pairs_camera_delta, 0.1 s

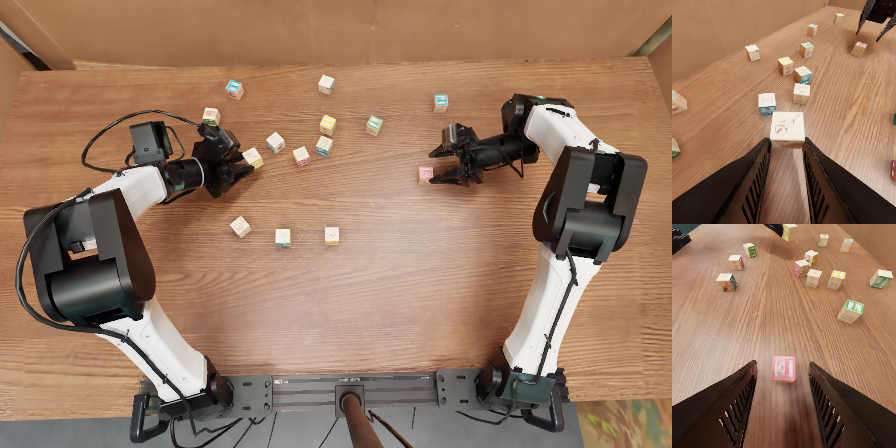R 212 -121 816, -82 18 55, 2 -94 33, 55. L -195 -128 806, 69 -28 66, 59 75 -30, 29. Camera 790, 0 -32 -95

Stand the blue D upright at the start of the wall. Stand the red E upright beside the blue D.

R: position x=+0 y=+0 z=+0 grip=+1 | L: position x=+15 y=-4 z=-33 rotation rx=+1.2 ry=-9.2 rz=+6.9 grip=-11
